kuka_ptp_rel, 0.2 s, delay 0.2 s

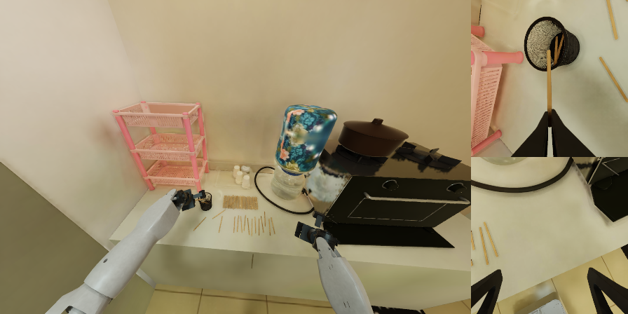R joints 13 -10 -1 119 -57 -54 -60, 481 -312 189, 55 -25 -79, -45 -89 -3, 89. L joints 18 38 -25 -91 -36 35 52, 667 313 184, 56 -3 -83, -78 -33 -53, 4. Torso joints -48. Base. Camera 154 59 853, 83 -1 -56, 0 -100 2

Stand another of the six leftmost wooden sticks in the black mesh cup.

L: PTP_REL {A1 6.12, A2 -1.70, A3 -5.15, A4 4.70, A5 -3.82, A6 0.23, A7 4.18}
L: GRIP(0.0)
